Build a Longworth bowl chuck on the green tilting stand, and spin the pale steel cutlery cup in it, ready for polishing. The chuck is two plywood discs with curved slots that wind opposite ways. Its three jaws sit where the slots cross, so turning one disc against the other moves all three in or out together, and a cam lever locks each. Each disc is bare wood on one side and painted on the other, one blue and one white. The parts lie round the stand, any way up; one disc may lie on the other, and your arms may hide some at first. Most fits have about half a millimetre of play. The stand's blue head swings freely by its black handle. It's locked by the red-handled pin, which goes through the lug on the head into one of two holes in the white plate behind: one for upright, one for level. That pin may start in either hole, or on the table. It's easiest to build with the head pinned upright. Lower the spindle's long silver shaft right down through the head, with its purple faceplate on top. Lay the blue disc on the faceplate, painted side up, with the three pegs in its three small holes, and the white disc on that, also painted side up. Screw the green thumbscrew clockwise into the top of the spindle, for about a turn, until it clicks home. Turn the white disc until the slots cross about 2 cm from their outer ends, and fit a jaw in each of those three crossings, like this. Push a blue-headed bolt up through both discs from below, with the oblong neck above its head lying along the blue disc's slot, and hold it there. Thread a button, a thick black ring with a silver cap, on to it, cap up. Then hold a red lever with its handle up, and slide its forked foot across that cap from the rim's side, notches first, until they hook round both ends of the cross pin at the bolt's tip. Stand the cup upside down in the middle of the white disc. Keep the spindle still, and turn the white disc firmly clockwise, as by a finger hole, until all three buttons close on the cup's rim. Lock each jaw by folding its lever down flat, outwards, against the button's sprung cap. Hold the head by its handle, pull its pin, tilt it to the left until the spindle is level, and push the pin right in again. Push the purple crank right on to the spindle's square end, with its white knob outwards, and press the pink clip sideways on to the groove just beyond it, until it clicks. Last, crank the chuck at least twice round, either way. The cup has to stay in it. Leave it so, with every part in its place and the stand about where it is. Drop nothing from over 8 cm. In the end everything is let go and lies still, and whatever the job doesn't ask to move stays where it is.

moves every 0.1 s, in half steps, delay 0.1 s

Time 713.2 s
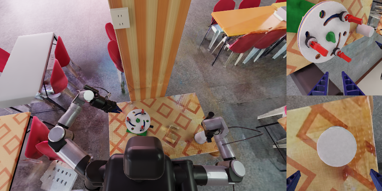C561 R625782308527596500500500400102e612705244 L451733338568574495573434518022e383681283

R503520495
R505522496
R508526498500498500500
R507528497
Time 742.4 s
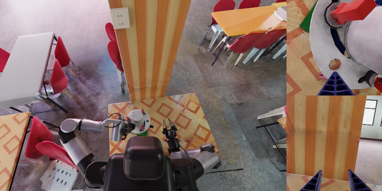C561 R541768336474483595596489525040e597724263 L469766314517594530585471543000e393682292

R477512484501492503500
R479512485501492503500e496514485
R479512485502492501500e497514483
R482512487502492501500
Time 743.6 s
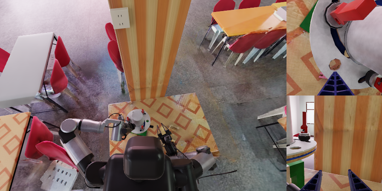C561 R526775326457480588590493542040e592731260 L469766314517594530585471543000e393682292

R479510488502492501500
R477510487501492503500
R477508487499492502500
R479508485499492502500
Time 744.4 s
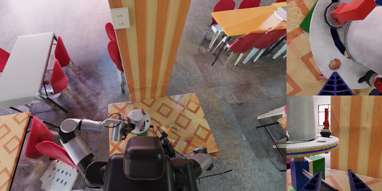C561 R516778320447478582585496553040e589735259 L469766314517594530585471543000e393682292

R479508488501494503500
R478508490501494503500
R477508487499494502500
R476510486499492502500
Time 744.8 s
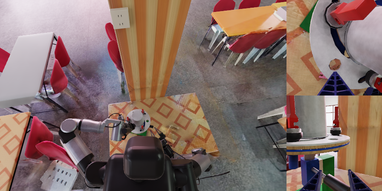C561 R511780318444478580582498557040e586737258 L469766314517594530585471543000e393682292

R475510487499492502500
R476508488502494501500
R477508487502494501500
R476508488499494502500
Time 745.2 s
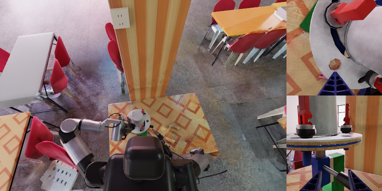C561 R506782315440477577579499561040e584739258 L469766314517594530585471543000e393682292

R475508490499494502500e491510489
R474508489499494502500e489512488
R478510492499496502500
R475508490
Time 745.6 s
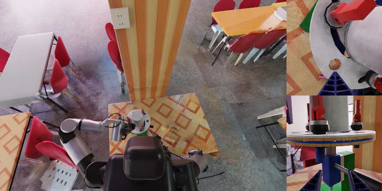C561 R501783312437477574576501565040e581741257 L469766314517594530585471543000e393682292

R475508490500496500500
R474508489500494500500
R478506504503500502500
R480500518505506503500
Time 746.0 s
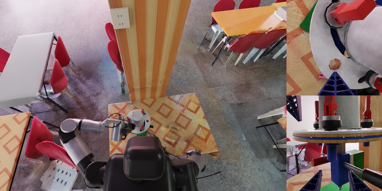C561 R495785311436476573575501566040e577744257 L469766314517594530585471543000e393682292

R484498523505510503500
R486500524505510503500
R491502516503508502500
R494500515503508502500
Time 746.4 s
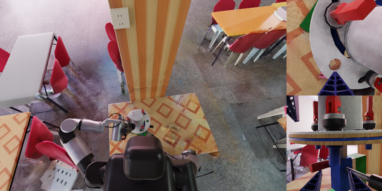C561 R491784315441472575578501562040e571747257 L469766314517594530585471543000e393682292

R490500518503508502500
R487500518503506502500
R491500516503506502500
R493500517503508502500
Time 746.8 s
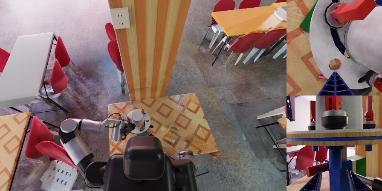C561 R489784318445469577581501558040e565749256 L469766314517594530585471543000e393682292

R493500514503506502500
R495500511
R498500510503504499500
R496498512502506501500
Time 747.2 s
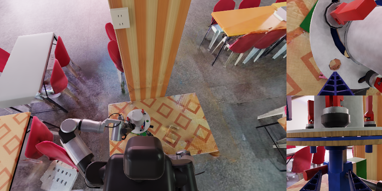C561 R487785320447467578582501557040e562750256 L469766314517594530585471543000e393682292

R495498511502506501500
R496500509
R499502509502504501500
R499500509
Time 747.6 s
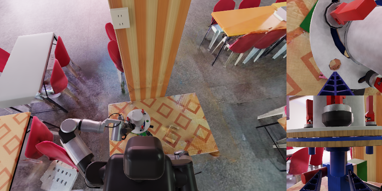C561 R486784322449466579584502554040e558751256 L469766314517594530585471543000e393682292

R497500508502504501500
R499500509
R497500508502504501500
R499500509
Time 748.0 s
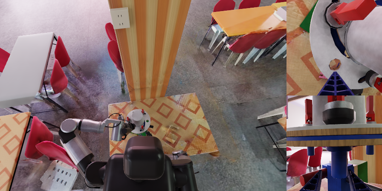C561 R485785323451465580585501553040e556751256 L469766314517594530585471543000e393682292

R497498508502504501500
R499498509
R497498508
R499500509502504501500
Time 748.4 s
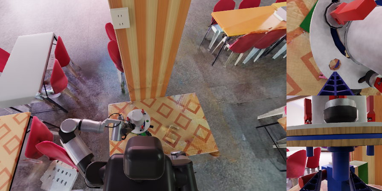C561 R484784324452464580586501552040e553752256 L469766314517594530585471543000e393682292

R498500510
R500500507
R504500505
hold
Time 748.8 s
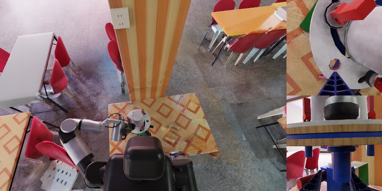C561 R484784324453463580586502551040e551752256 L469766314517594530585471543000e393682292

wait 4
L502508504
L504516505
L502520504
L501520506
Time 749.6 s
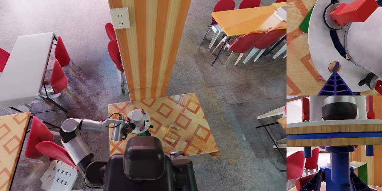C561 R484784325454463581586502550040e551752256 L470768315517594530586471543000e394683293

L503520507500500500500
L504520505
L508514498500490500500
L515506493500478500500
